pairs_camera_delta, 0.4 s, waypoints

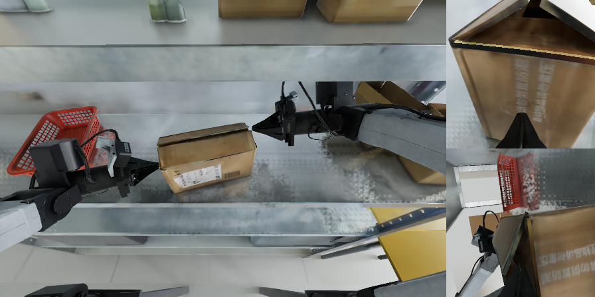R 92 -56 445, -95 6 30, 27 64 72, 0. L -182 46 447, 85 -19 48, 47 68 -57, 0. Camera 465, -1 -62 -78

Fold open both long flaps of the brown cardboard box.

R: position x=-5 y=+4 z=-1 rotation rx=-0.3 ry=-0.3 rz=-0.5 | L: position x=+0 y=-1 z=-1 rotation rx=-0.1 ry=+0.2 rz=+0.0
